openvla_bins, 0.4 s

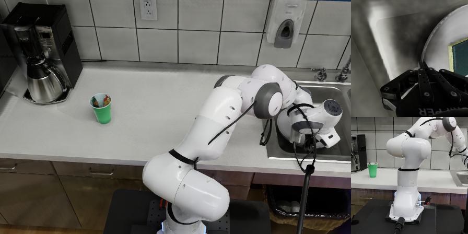R 582 131 1531, 4 48 87, 24 -85 46, 4. Camera 1121, 0 -68 -73

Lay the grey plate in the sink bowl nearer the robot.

128 128 128 127 128 128 0
